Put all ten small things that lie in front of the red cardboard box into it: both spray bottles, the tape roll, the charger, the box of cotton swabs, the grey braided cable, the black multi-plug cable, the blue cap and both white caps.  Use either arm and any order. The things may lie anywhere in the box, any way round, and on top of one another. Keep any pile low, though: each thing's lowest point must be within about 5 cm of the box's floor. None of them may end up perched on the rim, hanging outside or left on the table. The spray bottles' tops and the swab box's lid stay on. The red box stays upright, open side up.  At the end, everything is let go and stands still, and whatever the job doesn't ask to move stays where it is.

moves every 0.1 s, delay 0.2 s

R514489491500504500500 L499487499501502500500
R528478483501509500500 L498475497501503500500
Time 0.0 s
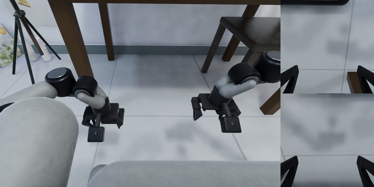C546 R562606320501600499400501501089e621538261 L470616318499600495400499500089e410557259

R546466475501515498500 L497458499504506501500
R556462470500520497500 L496450498505509501500e494431501
R561457468501523496500 L496449497505510501500e498425498
R560454470503523495500e453438442 L492449498505509502500
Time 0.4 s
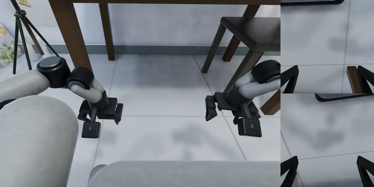C546 R571598312497600498401497515089e618511252 L470605317499600499400499505089e408546259

R550458475503519497500e465466450 L495457497504507501500
R544463479502515498500 L496464497503505501500
R532472486502510499500 L498474497502503501500
R523481487501507500500 L499480498501502501500
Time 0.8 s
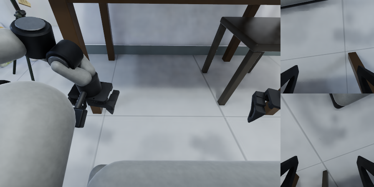C546 R592583299499600499409500542089e602486233 L468587317498600506402497518089e408523257

R510490494501503500500 L500490498
R504495499e501503493 L500495499
R501498501e503504495
R501498502
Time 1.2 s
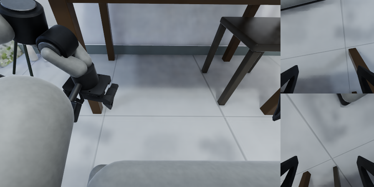C546 R600577295500600500413500549089e596483227 L468580316499600507402497521089e410517255

R499499501
hold
hold
hold
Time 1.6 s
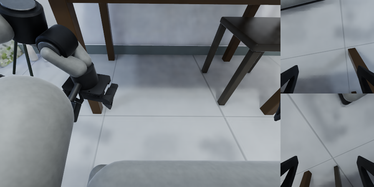C546 R600577295500600500413500550089e597483226 L468580316498600507402497521089e410517255

R500493500e500493499 L500493500e501491499
R500486500e500486499 L500486500e500484499
R501481501e501480500 L500488496e499482500
R501479501e502476500 L501488494497500499500e498482501
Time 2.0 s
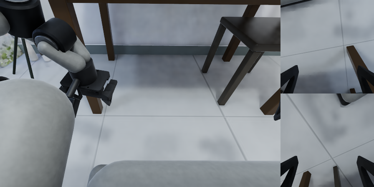C546 R600576295500600500413500549089e597482226 L467576317497599510402495520089e410514255

R501478500e501476500 L501479500e499479500
R501478500e501477500 L501478501e500479500
R500479501e502477500 L501480500e499480500
R500478501e503475500 L501480498e498479501
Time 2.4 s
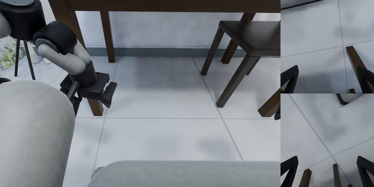C546 R599577295500600500414500550089e595484226 L467580317497600508402495521089e409516257

R501478500e502475500 L501477501e499478501
R501478501e501477500 L502476502e499479501
R501478500e501477499 L501478502e499480501
R501479501e502478500 L500484498e499480501
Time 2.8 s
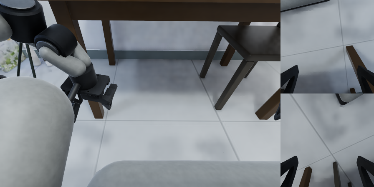C545 R598573300500600500414500550089e594480231 L466576322498600508402496522089e408512262

R501478500e503475500 L500484497e498480501
R501477500e501476500 L500480499e499478500
R501477501e500477499 L501479499e499479500
R501479501e502477500 L501480500e499480500
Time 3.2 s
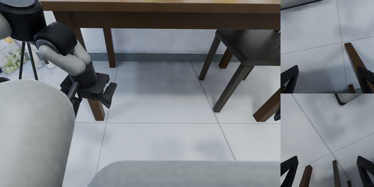C546 R598576297499600500413500550089e595483228 L466580319497600508402496521089e408515258

R501478500e503475500 L501481499e498480501
R501477500e501476500 L501476502e499478501
R501477502e500477500 L499478501e500479500
R501479502e502477500 L500483498e499480500
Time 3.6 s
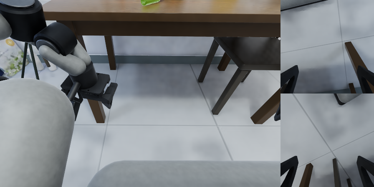C545 R600575296499600500413500550089e597482228 L468578318498600508402496521089e410514257

R501478500e502476500 L500482499e499479501
R501478500e501476500 L501476502e499478501
R501479501e502477500 L500481499e499480501
R501478500e503475500 L501483497e498480501
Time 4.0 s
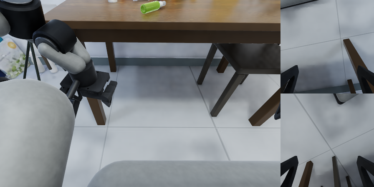C546 R602570297500600500413500550089e598478228 L470573320497600509402495521089e412509258

R501478500e502475500 L502476502e499478501
R501478501e501477500 L500477502e500478500
R501479501e502477500 L499483498e499480500
R501478500e503475500 L500485496e498480501
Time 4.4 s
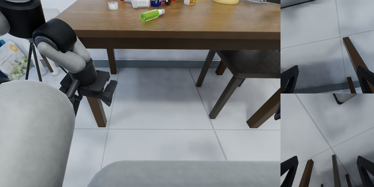C546 R601576292500600500413500550089e598484223 L470578314497600509402495521089e412515253

R501478500e502475500 L502477501e499479500
R501478501e501477500 L502475502e500478500
R501478501e500478500 L501478501e500480500
R501479501e502477500 L500483498e499481500
